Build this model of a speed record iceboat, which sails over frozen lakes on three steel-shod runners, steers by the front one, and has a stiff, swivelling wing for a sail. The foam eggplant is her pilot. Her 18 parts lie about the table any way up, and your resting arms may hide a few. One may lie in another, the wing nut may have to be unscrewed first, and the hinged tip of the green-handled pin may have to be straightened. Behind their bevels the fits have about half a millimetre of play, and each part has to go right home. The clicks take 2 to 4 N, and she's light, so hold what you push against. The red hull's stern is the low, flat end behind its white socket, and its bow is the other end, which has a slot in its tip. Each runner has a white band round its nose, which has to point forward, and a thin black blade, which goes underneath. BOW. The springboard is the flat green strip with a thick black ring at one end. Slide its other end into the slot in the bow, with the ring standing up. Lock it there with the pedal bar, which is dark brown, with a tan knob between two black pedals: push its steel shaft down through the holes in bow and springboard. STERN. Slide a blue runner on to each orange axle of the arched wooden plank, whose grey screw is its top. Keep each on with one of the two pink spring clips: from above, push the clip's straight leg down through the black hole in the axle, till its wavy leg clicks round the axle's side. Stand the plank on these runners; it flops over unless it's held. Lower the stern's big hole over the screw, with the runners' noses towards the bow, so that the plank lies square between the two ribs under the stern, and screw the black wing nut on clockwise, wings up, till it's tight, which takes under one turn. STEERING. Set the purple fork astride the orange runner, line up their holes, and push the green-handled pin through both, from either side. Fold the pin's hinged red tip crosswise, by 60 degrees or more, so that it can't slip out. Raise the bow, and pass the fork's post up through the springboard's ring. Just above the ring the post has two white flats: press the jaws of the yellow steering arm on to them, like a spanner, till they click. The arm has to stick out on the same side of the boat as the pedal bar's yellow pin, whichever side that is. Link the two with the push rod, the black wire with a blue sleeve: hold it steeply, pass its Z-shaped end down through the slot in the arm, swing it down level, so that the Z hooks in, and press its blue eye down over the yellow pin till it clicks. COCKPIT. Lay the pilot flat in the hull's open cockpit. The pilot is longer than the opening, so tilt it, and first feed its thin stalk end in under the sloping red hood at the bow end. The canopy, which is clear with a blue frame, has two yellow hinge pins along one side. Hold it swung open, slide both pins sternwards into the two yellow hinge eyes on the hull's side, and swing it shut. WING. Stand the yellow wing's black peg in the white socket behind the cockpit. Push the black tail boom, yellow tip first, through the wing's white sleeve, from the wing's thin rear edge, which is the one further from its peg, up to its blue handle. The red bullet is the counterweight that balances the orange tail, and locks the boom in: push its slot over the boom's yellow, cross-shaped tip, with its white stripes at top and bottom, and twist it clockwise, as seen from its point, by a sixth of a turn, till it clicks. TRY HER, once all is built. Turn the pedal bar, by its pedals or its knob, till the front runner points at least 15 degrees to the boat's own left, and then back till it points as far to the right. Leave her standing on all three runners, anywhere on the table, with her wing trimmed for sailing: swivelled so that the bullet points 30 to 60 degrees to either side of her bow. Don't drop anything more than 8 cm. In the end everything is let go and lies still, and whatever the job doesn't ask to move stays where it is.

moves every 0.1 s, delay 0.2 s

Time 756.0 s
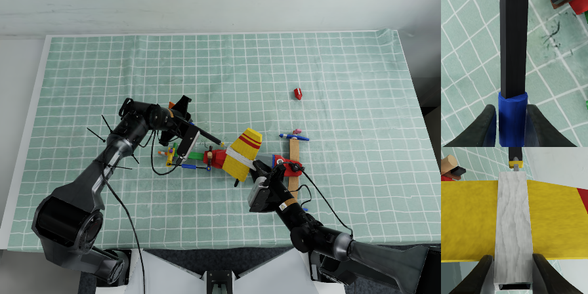C569 R522692311454532583523415547024 L475694343529590534453544424017

hold
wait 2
L500501500499500500506
L501502500
L502502499
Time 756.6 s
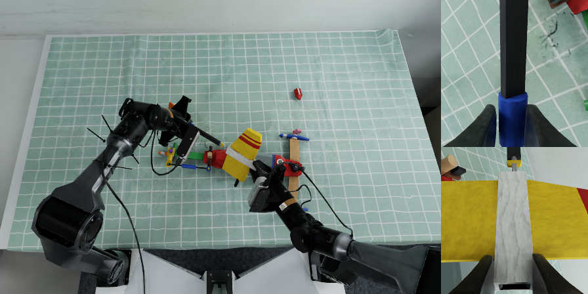C569 R522692311454532583523415547024 L475695343529590533452543424017

L504500499
L506499498
L507499497
L507499497
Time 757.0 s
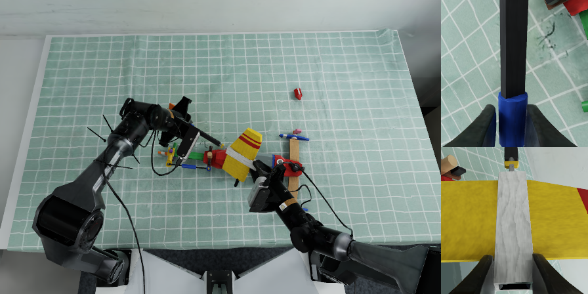C569 R522692311454532583523415547024 L475695342529590532452543423018

L507499497
L505498498
L504498499
L502498500
